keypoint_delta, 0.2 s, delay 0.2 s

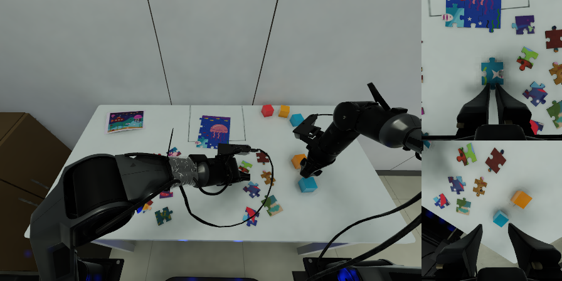R 295 490 259, 0 100 -2, 74 1 67, 52. L 36 580 272, 3 94 33, 100 1 -10, 10. Camera 617, -1 80 60, 100 1 0

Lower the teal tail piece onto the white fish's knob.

R500500500503501503497500497 L455485554499500499508500499
